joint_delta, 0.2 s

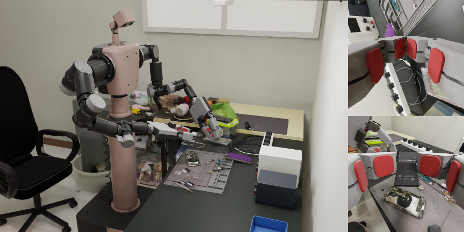R joints -42 46 -3 -91 89 -14 -31, 482 -80 158, 63 72 -30, 75 -66 0, 4. L joints -95 -94 139 -105 12 63 74, 570 107 65, 64 -43 -64, -50 39 -77, 11. Camera 945 -1681 868, -32 88 -34, 94 34 0

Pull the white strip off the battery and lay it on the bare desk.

R499499499500501501500496 L436486488560452558490501
